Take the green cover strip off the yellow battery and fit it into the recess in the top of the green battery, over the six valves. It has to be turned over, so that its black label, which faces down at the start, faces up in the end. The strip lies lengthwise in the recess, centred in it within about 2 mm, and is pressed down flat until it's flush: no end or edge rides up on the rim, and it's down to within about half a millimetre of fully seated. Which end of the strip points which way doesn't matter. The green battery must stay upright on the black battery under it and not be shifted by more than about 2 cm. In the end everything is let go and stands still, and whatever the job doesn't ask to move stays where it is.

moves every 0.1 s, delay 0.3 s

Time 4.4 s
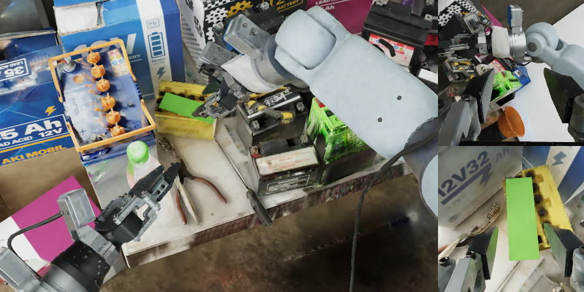C561 R490750413446582520534500594048e574659324 L484698356558502582549419467049e408728215

R499506500
R498510501
R497510501
R498508502
R498506503
R498507502
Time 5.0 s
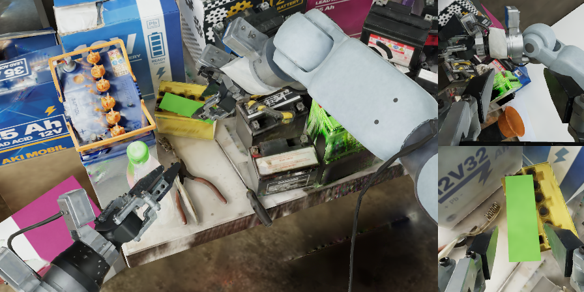C561 R489752413447582519534500594048e573661324 L484698356558502582549419467049e408728215

R498507502e503509502
R499505501e505508502
hold
R500498502
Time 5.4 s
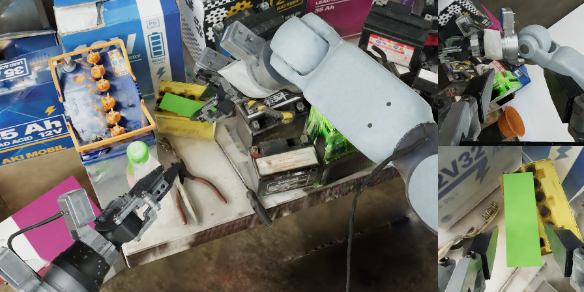C561 R489755413447583519534499594048e572663325 L484698356558502582549419467049e408728215

R500499502
hold
hold
hold
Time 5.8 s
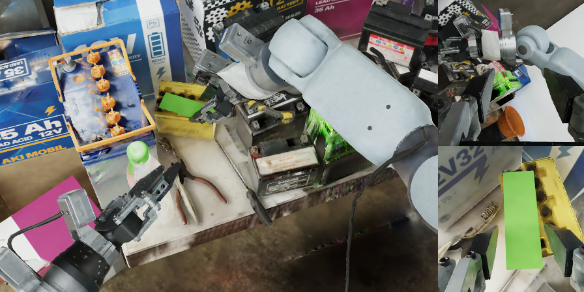C561 R488756414447582520534500594048e572666325 L484698356558502582549419467049e408728215

hold
R500500499500500500460
R500500499500500500460
R500500500500500500463
R501500501501500500467
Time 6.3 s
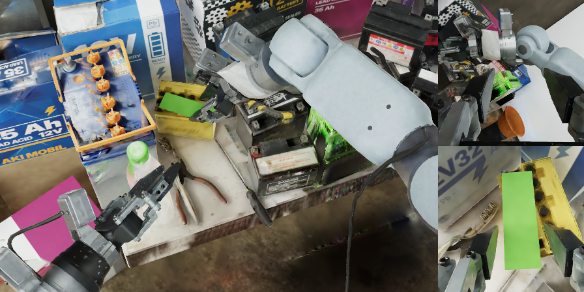C561 R488756414447582520534500594038e572666325 L484698356558502582549419467049e408728215

R501500501501500500467
R501500500500500500467
R501485497498502504490 L503500503500500499500
R502470496497503507490 L505499505500501498500
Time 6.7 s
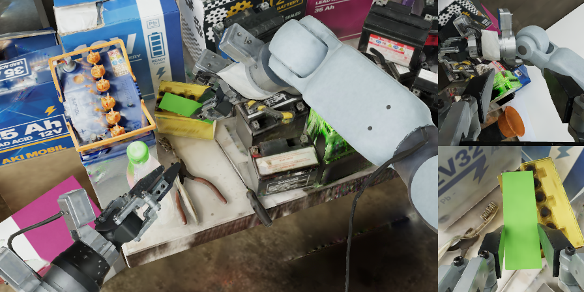C561 R488756414447582520534499594034e574665325 L484698356558502582549419467049e408728216

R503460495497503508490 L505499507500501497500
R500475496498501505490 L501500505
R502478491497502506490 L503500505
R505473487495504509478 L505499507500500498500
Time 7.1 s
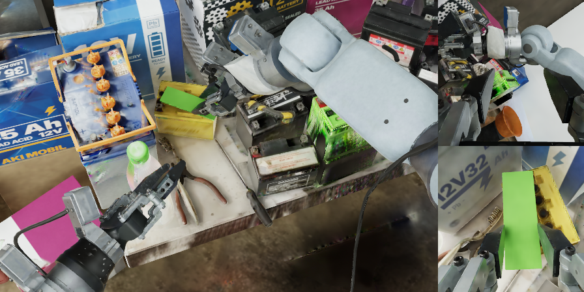C561 R489749413442579519537504593034e578662325 L486698357559501581547418467049e409729217

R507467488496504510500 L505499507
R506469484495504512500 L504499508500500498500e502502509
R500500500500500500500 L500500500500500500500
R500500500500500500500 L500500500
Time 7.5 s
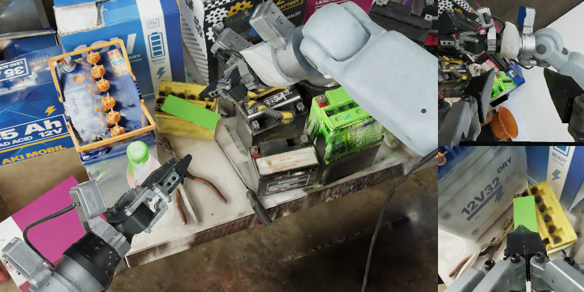C561 R491738410435574518540513591000e586656324 L488698358559500580545417467049e410731220

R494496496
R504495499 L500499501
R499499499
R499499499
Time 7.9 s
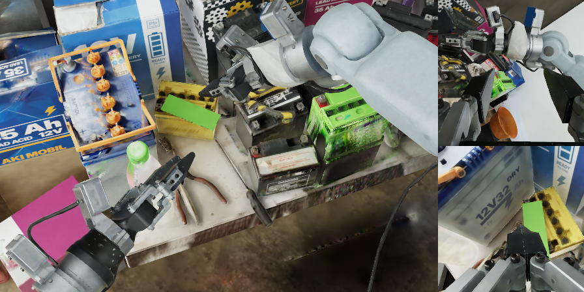C561 R492733408431570518541519589000e591654323 L489697359560500580545417466049e410731221

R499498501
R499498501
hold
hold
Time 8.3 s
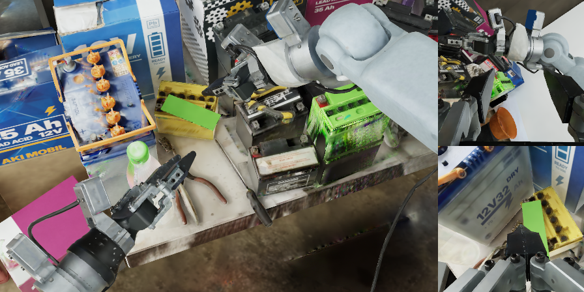C561 R492733408431570518541519589000e592654323 L489697359560500580545417466049e410731221

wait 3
R499507503502500494540
R498515505504499489540
R496523505505498486539
R499526506505499487520
R500519504503500491508
R501517501501500495500
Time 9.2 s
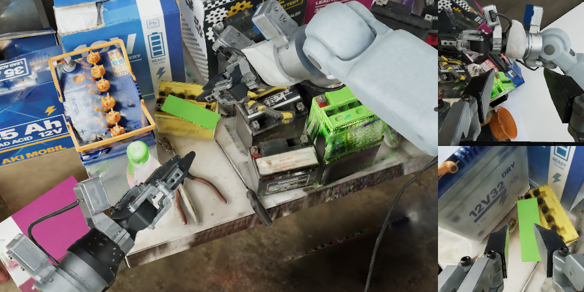C561 R491738409439577520542509590039e587654323 L489697359559500580545417467049e410731221

R502516502501500497500
R502518501
R501515500500500498500
R501512500
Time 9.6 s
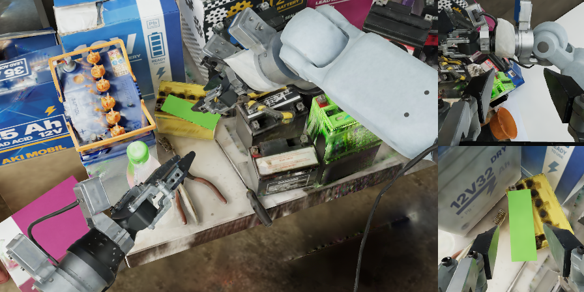C561 R490743411446581523542502591046e582654323 L489697359559500580545417467049e410731221

R500511500501500498500
R501511500
R500511499500499498500
R500512498e493503500
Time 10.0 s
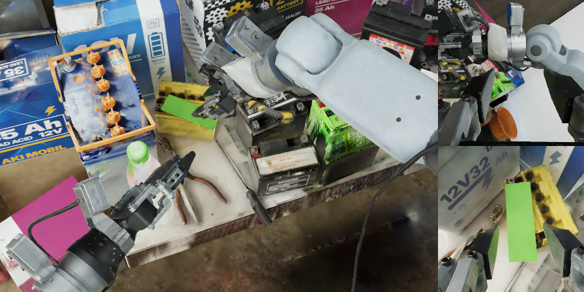C561 R490748411447582524542501591046e580656324 L489697359559500580545417467049e410731221

R501508499
R502504500
R501502500
R501502499
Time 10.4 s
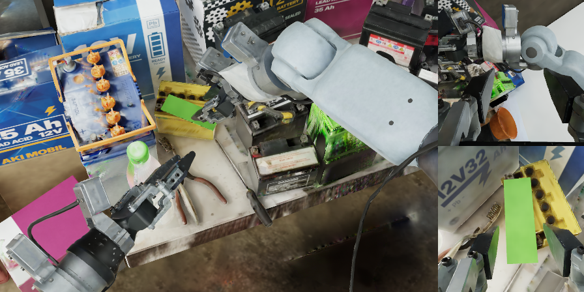C561 R490751411449583524541499591046e579657324 L489697359559500580545417467049e410731221

R501503499
R501502499
R500502499
hold
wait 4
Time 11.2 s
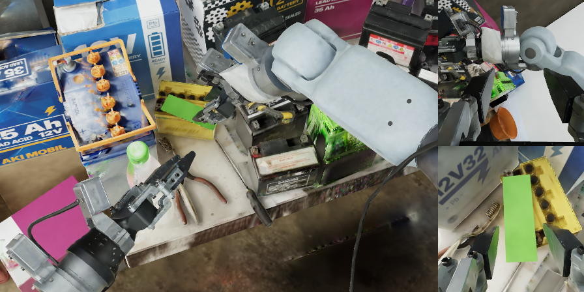C561 R490751411449583524541500591046e578657324 L489697359559500580545417467049e410731221

R501503500
R501506499
R501508499
R501508499
R501505500
R501505500
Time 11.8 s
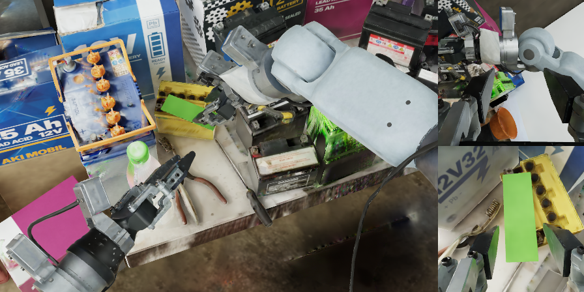C561 R490753411449583524541499591046e578658324 L489697359559500580545417467049e410731221

R501506501
R501506501
R501502501
hold
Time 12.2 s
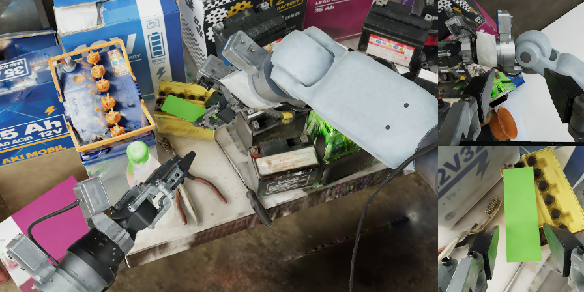C561 R490755410449583523541500591046e578659324 L489697359559500580545417467049e410731221

hold
hold
R500499501500500500460
R500499500500500500460
R499500499500500500464
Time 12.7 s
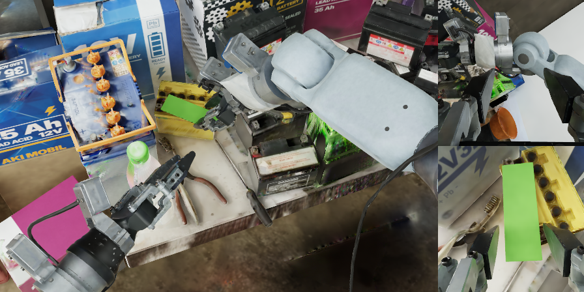C561 R491756410449583523541500591046e578660324 L489697359559500580545417467049e410731221

R499500499500500500467
R499500499500500500467
R499500499500500500467
hold
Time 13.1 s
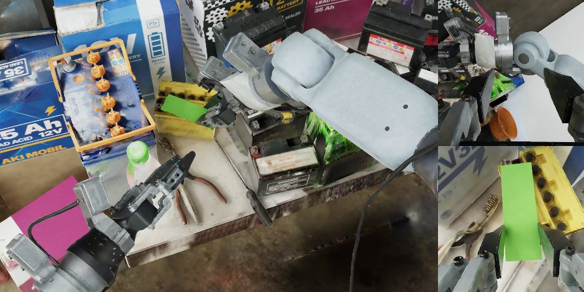C561 R491756411449583524542499591034e578660324 L489697359559500580545417467049e410731221

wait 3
R501485497498501503490 L502499503500500499500
R502471495497502507490 L504499505500501498500
R505461497497503508490 L506499505
R505472499499503505490 L505500504500501498500
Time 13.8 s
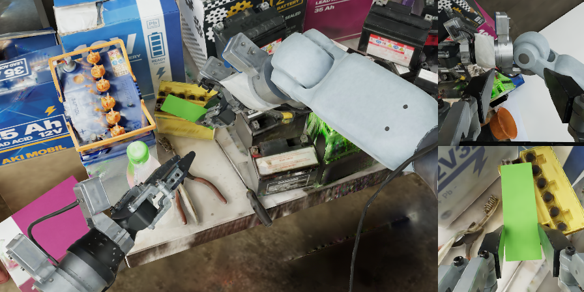C561 R490755409448582523542502591034e580658324 L489697360559499580544417467049e410731222

R504474494498503507490 L506499504
R506471489496503510490 L506500505500501498500
R509466491495504511490 L507499505
R508466488495505513490 L507499506499501498500
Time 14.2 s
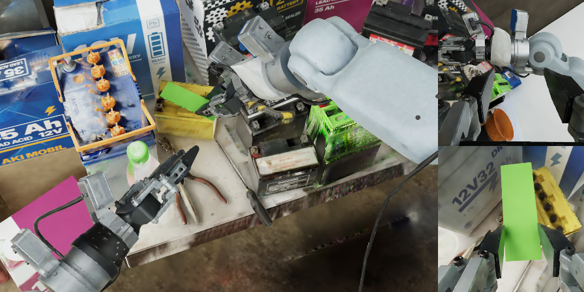C561 R491744408442578522545508589034e587653323 L491697361560498580542416466049e412733224

R509467485494505514490 L508498507499501497500
R510477488496504510490e525489490 L506499506
R508477486496504512490e525490489 L507500506500501498500
R511475483494505514490 L508499508500501497500
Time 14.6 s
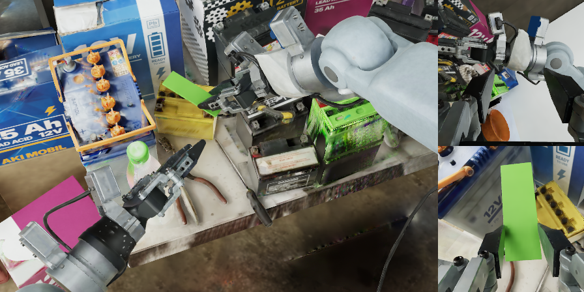C561 R493731403430568520547523585034e599650320 L493696364561496579539415466049e413734227

R512485491496504509490 L507499505
R508485488496503510490 L506499505500501498500
R508478484494505515490 L508498507500501497500
R515477484493507517490 L510499509499501497500
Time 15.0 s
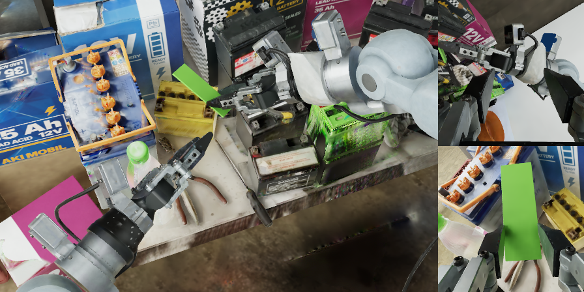C561 R497721397420556521547538580034e612648315 L496696366562495579536413466049e416736230

R512478481493506517490 L510498509499501497500e505502512
R511481480492506517490 L509498509500501497500
R512484481492506517490 L510498509500501497500
R512487482492505517490 L510499509499501497500
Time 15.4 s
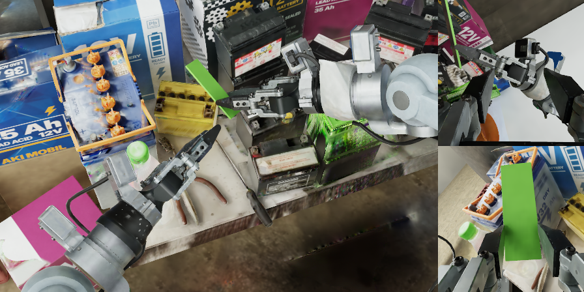C561 R500712391411540523543554572034e624651311 L498696369562493578532412466049e418738234

R511487483492505517490 L510498508499502497500
R511489485492506517490 L510499509500502497500
R511490484493506517490 L510499509500501497500
R511493485493506517490 L510499508499501497500
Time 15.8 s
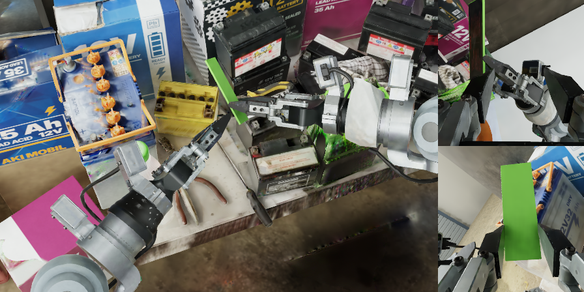C561 R505704384406519527532571562034e636657304 L502695372563490577528410466049e421739238

R510494486492506517490 L510498508500501497500
R510495487492506517490 L509498509500501497500
R510496488493505516490 L509499509499501497500
R506499492495503509490e509519494 L506499505
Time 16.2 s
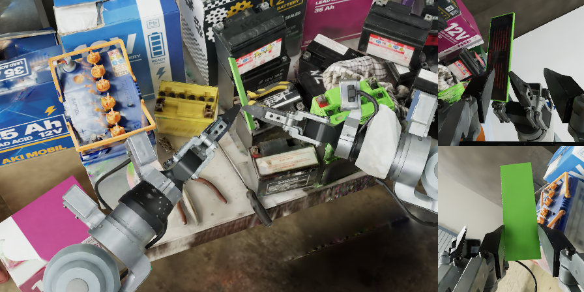C561 R509698379406498535518584552034e644664300 L506694376564488576524409466049e424741242

R506500495495503508490e508520494 L506499505500501498500
R507497497495504511490 L507499505
R507501495495504511490 L507499505500501498500
R504502497497502506490 L505499503
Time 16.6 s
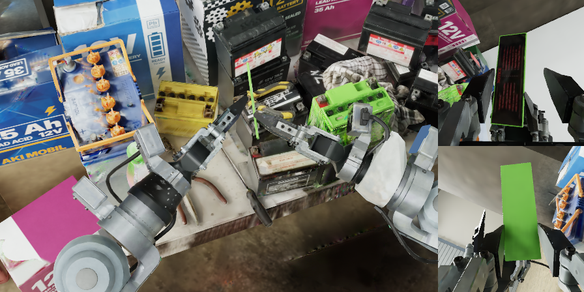C561 R513696375411482542502590543034e647671297 L508693379564486576520408466049e427742246

R504501498497502506490 L504500504500501498500
R506499499497504508490e503517497 L506499504
R506502496496504509490e502520498 L507499505499501498500
R505502498496503507490 L506499503
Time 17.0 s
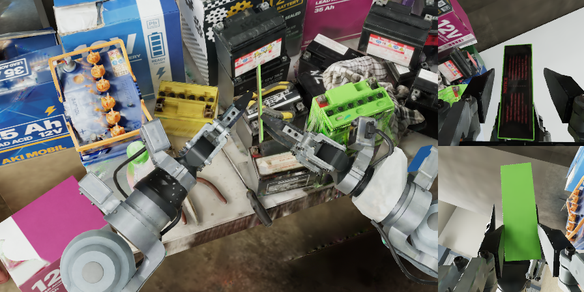C561 R514695374415475546494592539034e648676297 L510693380564484575518408466049e429743247

R503502499498501503490 L503500502
hold
hold
R501502501
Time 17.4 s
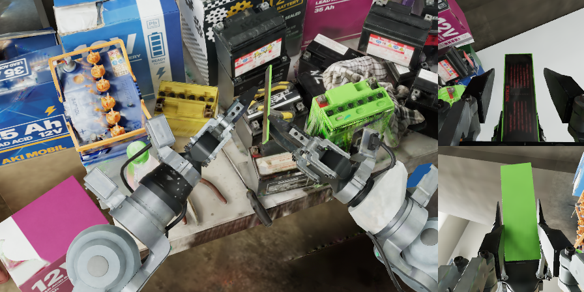C561 R516695373420468551485593534034e648681296 L512693382564483575515407466049e430743249

R501502501
hold
hold
hold
L504500500500502499500
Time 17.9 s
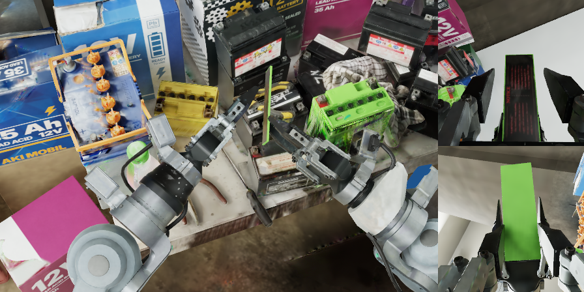C561 R516695373420468551485593534034e648681296 L512693382565483575515407466049e431743249

L507501501500503498500
L508501501500503497500
L507501500
L507501499
L508501499
L506501499
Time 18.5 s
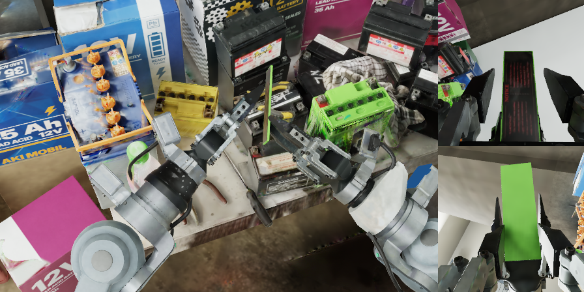C561 R516695373420468551485593535034e648681296 L514693382566482573512407466049e432743251

L504500499
hold
hold
hold
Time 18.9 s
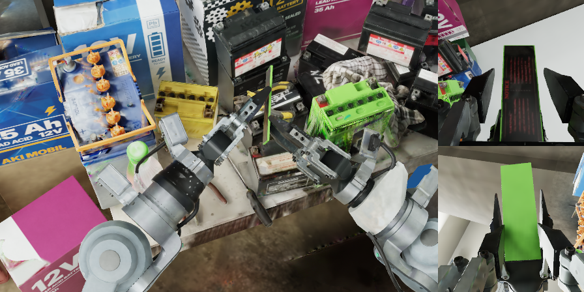C561 R516695373420468551485593535034e648681296 L517694382566481572511407466049e433744251

hold
L501500500
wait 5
L500501500500500499460
L500501500500500499460
L500501501500500500461
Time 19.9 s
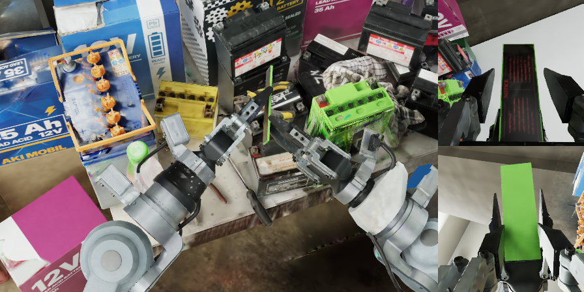C561 R516695373420468551485593535034e648681296 L517694382567481572511407466049e433744251

L500500500500500500466
L500500500500500500466
L500500500500500500466
hold
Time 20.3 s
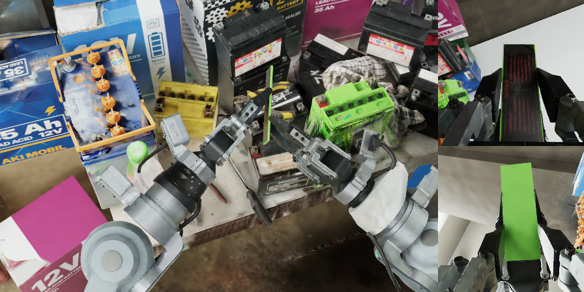C561 R516695373420468551485593535034e648681296 L517694382566481572511407466034e433744251

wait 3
R500500500500500500528
R500500500500500500528
R500499500500500500525
R500499500500500500509
hold
hold
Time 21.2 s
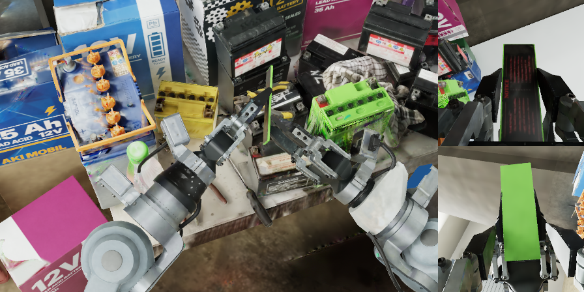C561 R516695373420468551485593535056e648681296 L517694382566481572511407466034e434744251

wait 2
R514501497 L497500501504504507490
R527502493 L494500501507507514490
R534503488 L492501505507507517490
R531501483 L499503505507507517490
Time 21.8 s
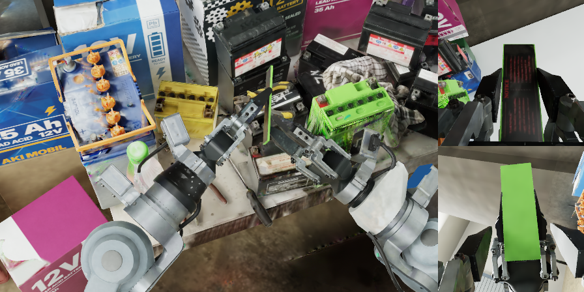C561 R517695372420468551485593535061e649681295 L518694382568481571512407464034e433743252

R528500479 L504504506507507517490e477463520
R526500477 L506505506507507517490e477459521
R525499475 L509507507507508518490
R525499474 L513508507507508517490
